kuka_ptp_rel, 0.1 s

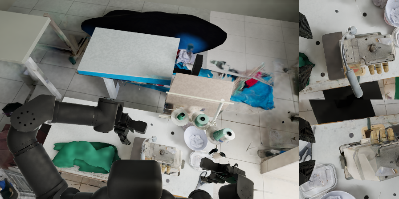R joints 54 -35 -31 -146 24 32 80, 180 -337 262, 11 29 -95, 94 -34 0, 36. L joints -128 31 -126 -126 70 45 -30, 337 65 371, -6 -16 -99, -96 28 1, 51. Camera 31 -49 1401, 46 2 -89, 4 -100 0

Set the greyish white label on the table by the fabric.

R: PTP_REL {A1 0.68, A2 0.55, A3 -0.76, A4 0.98, A5 -0.41, A6 -1.65, A7 -0.39}
R: GRIP(35.9)
L: PTP_REL {A1 0.49, A2 -0.11, A3 0.29, A4 0.40, A5 -0.02, A6 -0.63, A7 0.03}
L: GRIP(42.0)
